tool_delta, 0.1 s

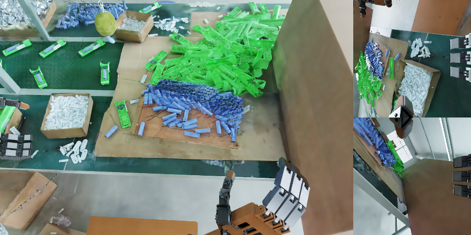R 212 726 251, 2 34 94, -100 0 2, 114, tips -129 -30 147, -226 -162 111, -204 -195 108, -176 -221 96. L -608 718 489, 87 24 42, 15 68 -71, 114, tips -133 41 141, -208 171 111, -183 201 106, -152 224 99. Camera 884, -2 83 56, 100 3 0

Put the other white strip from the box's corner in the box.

R501498499t500500500m500500500r501500501 L493501483527473490499t500500500m500500500r500500500
